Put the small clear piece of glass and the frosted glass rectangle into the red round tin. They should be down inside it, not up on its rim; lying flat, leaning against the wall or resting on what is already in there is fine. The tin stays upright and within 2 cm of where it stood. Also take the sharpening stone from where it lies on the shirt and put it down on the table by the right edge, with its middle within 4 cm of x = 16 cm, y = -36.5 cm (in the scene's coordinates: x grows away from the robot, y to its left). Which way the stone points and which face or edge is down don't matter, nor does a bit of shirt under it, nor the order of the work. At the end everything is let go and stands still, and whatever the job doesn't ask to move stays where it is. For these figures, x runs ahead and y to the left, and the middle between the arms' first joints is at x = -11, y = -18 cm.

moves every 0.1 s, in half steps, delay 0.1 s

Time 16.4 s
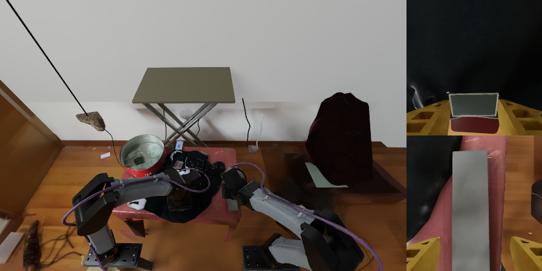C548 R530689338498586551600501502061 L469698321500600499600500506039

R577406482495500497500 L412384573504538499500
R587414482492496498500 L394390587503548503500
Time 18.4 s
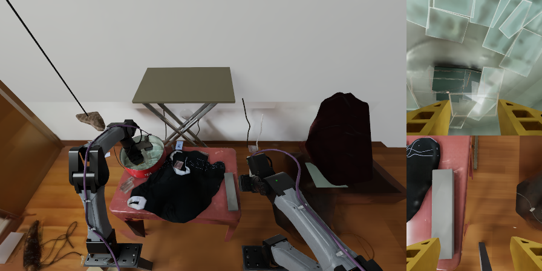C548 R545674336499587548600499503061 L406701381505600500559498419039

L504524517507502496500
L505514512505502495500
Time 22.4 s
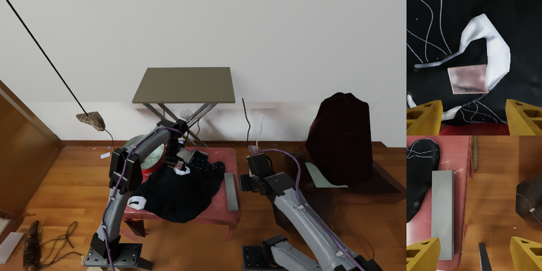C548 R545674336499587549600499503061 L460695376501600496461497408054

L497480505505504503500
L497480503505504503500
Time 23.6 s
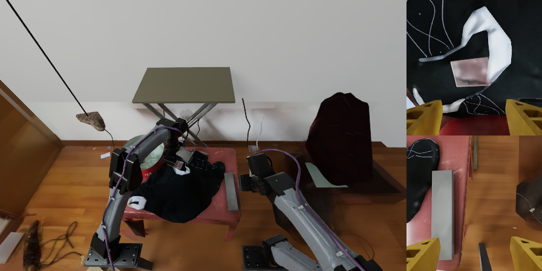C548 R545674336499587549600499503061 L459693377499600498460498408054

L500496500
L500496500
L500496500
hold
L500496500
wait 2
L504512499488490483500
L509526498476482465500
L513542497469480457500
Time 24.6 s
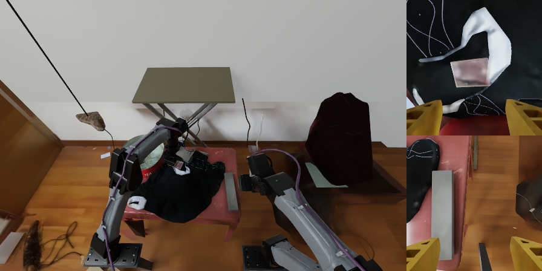C548 R545674336499587549600499503061 L459693377506600495462498407054

L511558499468478455500
L516570496475486467500
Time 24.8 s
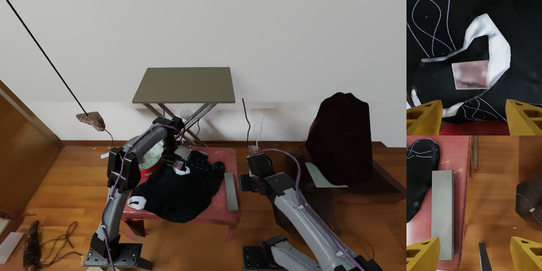C548 R545674336499587549600499503061 L458693377513599491466496406054

L525580492481492477500
L530574497488496483500
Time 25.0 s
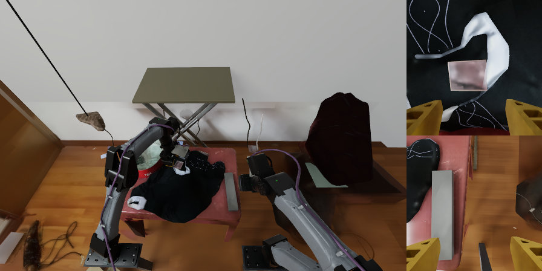C548 R545674336499587549600499503061 L457697376518597487468493405054

L526570502491496485500
L522568503492496490500
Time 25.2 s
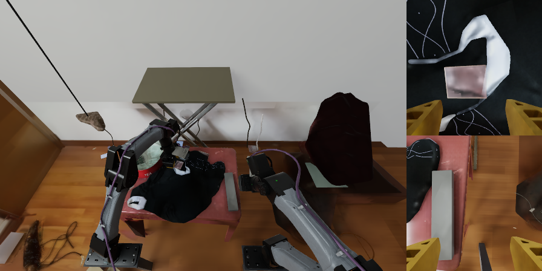C548 R545674336499587549600499503061 L458698376520597487468494405054

L520570503492498492500
L518564500492498492500
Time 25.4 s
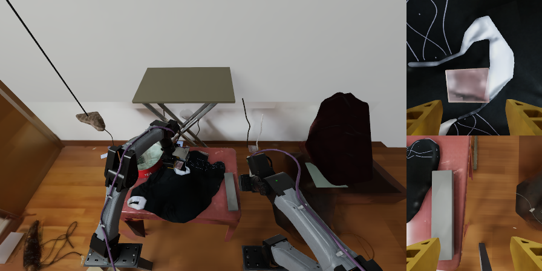C548 R545674336499587549600499503061 L458699377520597488468494405054

L517560498492496492500
L516554496491496494500
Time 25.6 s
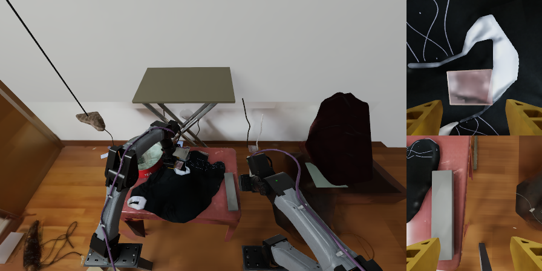C548 R545674336499587549600499503061 L458701377520597487468494405054

L517548498492498492500
L516544500492498492500
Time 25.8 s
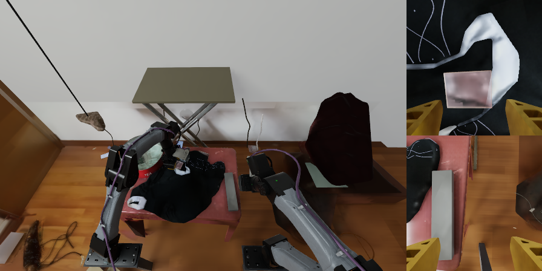C548 R545674336499587549600499503061 L459701377520597487468494405054

L515544499492496492500
L513540497491498494500
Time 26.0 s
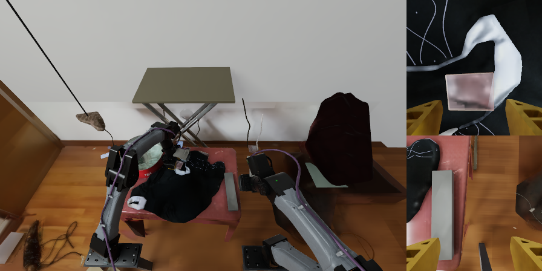C548 R545674336499587549600499503061 L459703377522597487468494405054

L509528496493498496500
L507512498
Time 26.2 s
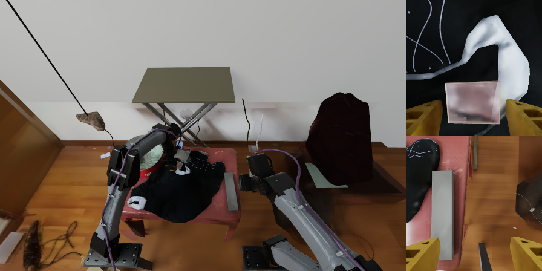C548 R545674336499587549600499503061 L460705377523596485468493405054

L504512499
L502510499
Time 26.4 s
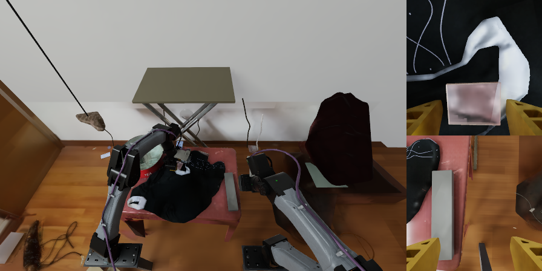C548 R545674336499587549600499503061 L460705377523596485469493405054

L502510499
L500510500
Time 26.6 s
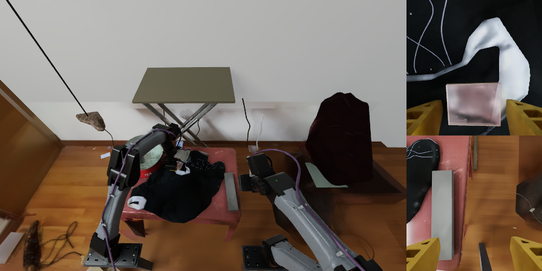C548 R545674336499587549600499503061 L460705377524596485469493405054

L500508500
L500508500
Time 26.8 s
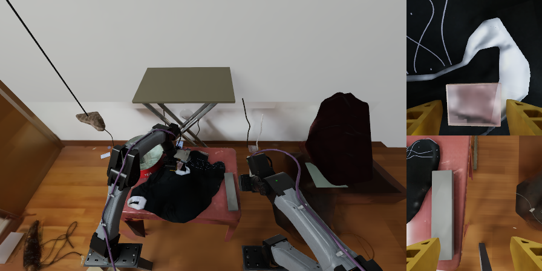C548 R545674336499587549600499503061 L460705377524596484469492405054

L500508500
L498508500
L498508500
L498508500
L500508500
L500508500
L500508500500500502495
L500508500500500502495
L498508500500500502492
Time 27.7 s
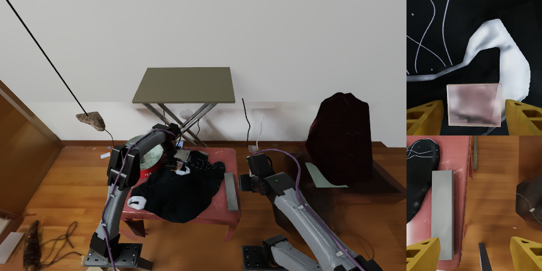C548 R545674336499587549600499503061 L461705377525596485470493405050

L496508499499502504492
L496508499499502504492
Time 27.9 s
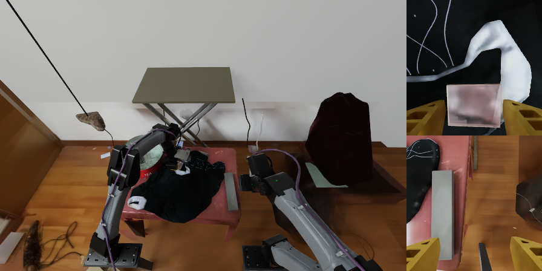C548 R545674336499587549600499503061 L461705377525596485470493405048

L495510497499502504492
L497508497499502504495
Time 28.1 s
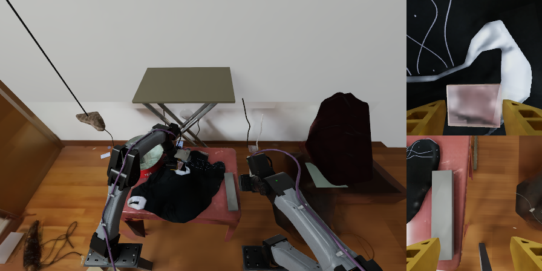C548 R545674336499587549600499503061 L461705377525596485470493405048

L495508497499502504506
L496508499
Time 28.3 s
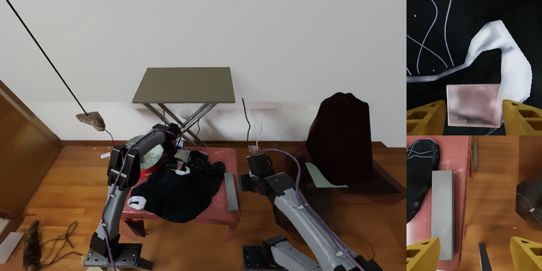C548 R545674336499587549600499503061 L461705377525596485470493405048

L496508499
L497508497
L497508497
L495508497
L496508499
L497508497
L497508497
L495508497
L494508499
L497508497
L497508497
L497508497
L496484499
L494462499
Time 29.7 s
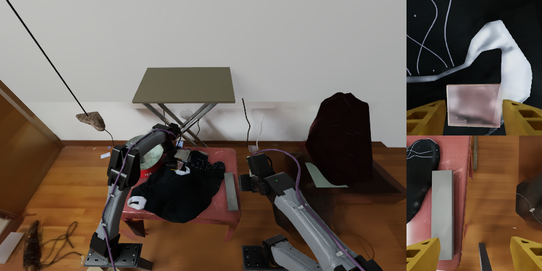C548 R545674336499587549600499503061 L461705377525595484470492405048

L495430497
L495398497
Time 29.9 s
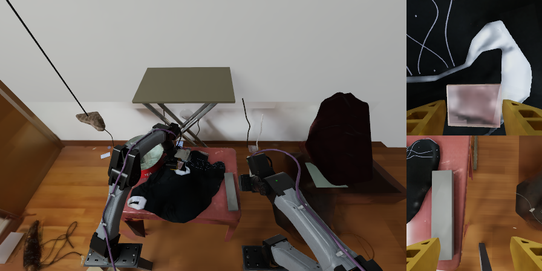C548 R545674336499587549600499503061 L461703378525595484470492405048

L493358494513502497500
L491332487520502493500
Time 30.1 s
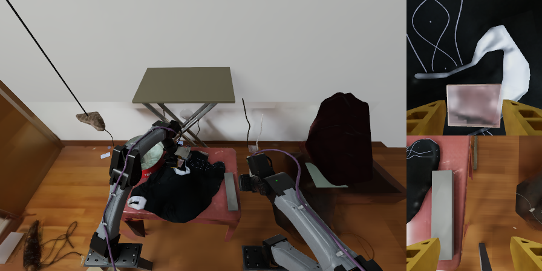C548 R545674336499587549600499503061 L462699380526596486470495405048

L457334481524488496500
L431320489530476495500
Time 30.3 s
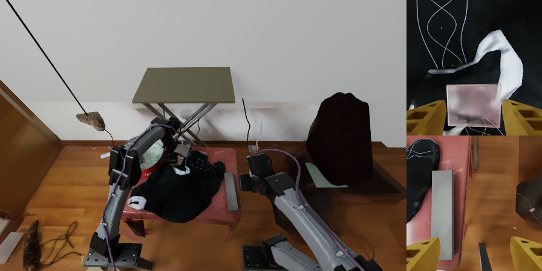C548 R545674336499587549600499503061 L461693379527596488470496405048

L383350498523450506500
L340396512517428516500
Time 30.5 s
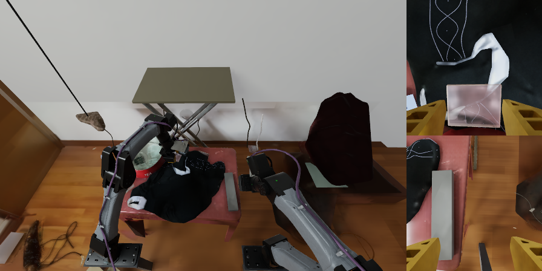C548 R545674336499587549600499503061 L457682378529595495477502403048

L314444520504412526500
L307468520499408531500
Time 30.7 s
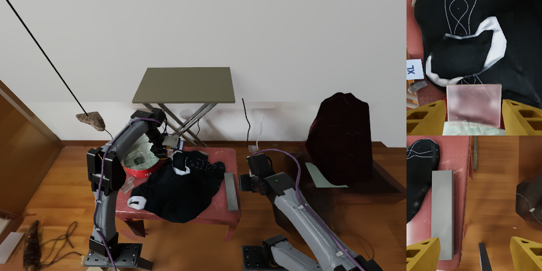C548 R545674336499587549600499503061 L443680379526597498499499400048

L313468522499406531500
L315466514497406530500
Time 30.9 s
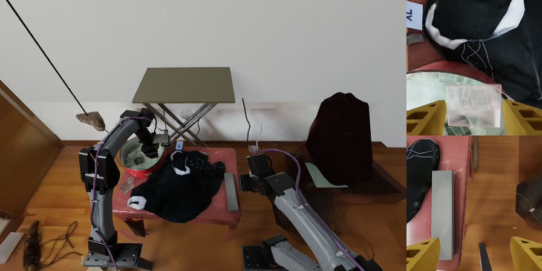C548 R545674336499587549600499503061 L426682383519598501528496404048

L344496505498422526500
L373528497497440522500
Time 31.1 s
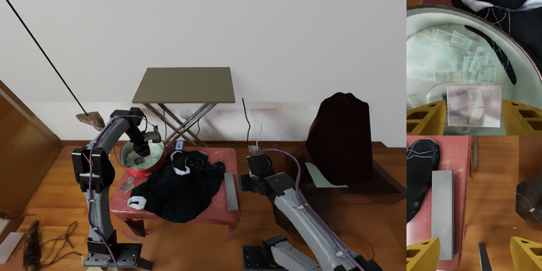C548 R545674336499587549600499503061 L416682384515599503544495410048

L423562493498464518500
L456576502504482516500
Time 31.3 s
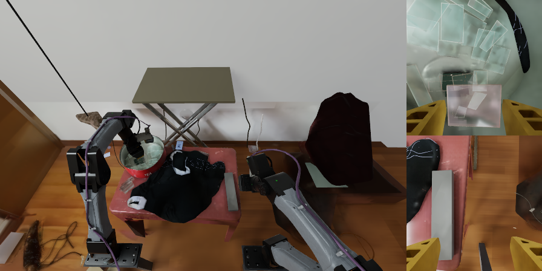C548 R545674336499587549600499503061 L409691381513599498556491417048

L476566513511492513500
L479554519516496512500
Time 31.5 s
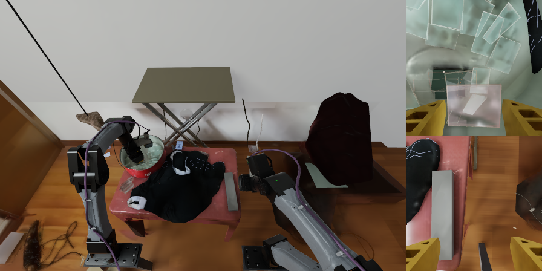C548 R545674336499587549600499503061 L409699380512599496557490419048

L480532524518498513500
L480516524518498513500
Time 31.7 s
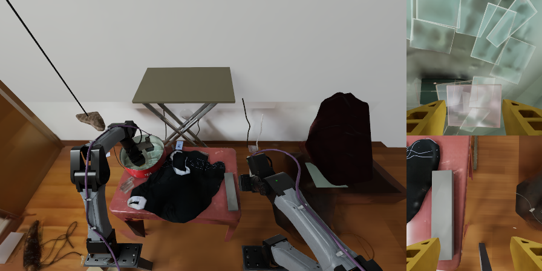C548 R545674336499587549600499503061 L409703381512599497557490419048

L480498522516498512500
L479496511509498513500
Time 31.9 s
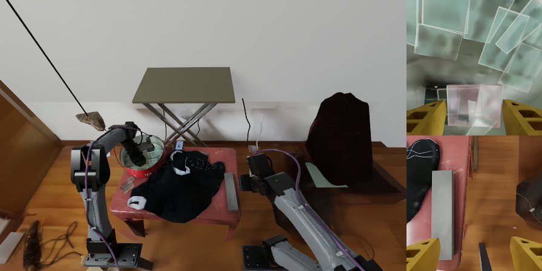C548 R545674336499587549600499503061 L409704383512599502557494418048

L479494501505498512500
L480492499503500511500
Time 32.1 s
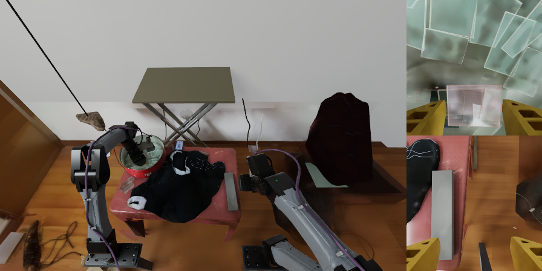C548 R545674336499587549600499503061 L409704384512599502558495418048

L480492497503500513500
L482492498503500513500
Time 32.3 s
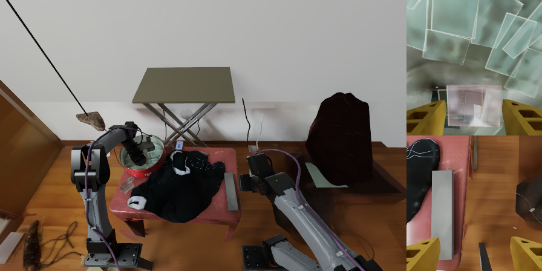C548 R545674336499587549600499503061 L409704384512599503557495418048

L483492496503500511500
L483492496501500511500
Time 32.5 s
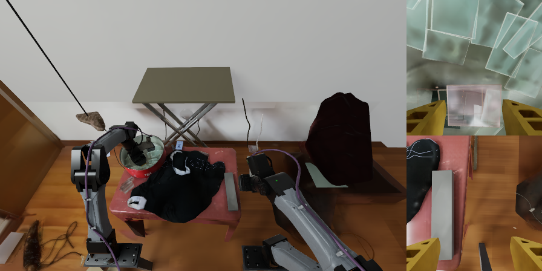C548 R545674336499587549600499503061 L409704384511599503557496418048

L484492496502500509500
L486492497502500509500
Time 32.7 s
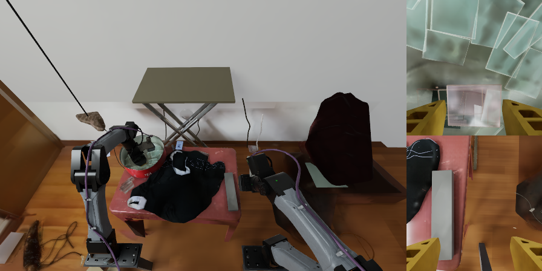C548 R545674336499587549600499503061 L409704384511599503557496418048

L486492497502500509500
L486492497501498506500
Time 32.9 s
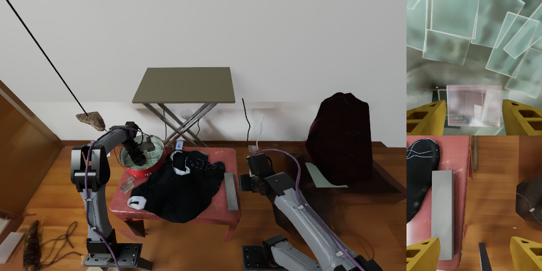C548 R545674336499587549600499503061 L409704384510599503557497418048

L486492497501498506500
L486492497501498506500
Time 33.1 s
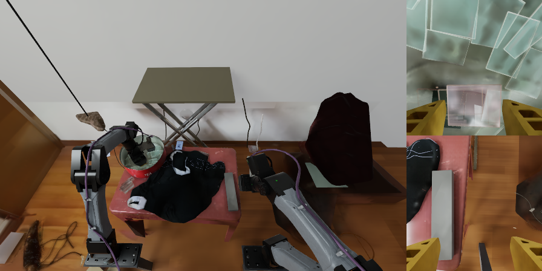C548 R545674336499587549600499503061 L409704384510599503557497418048

L489492495
L489492495
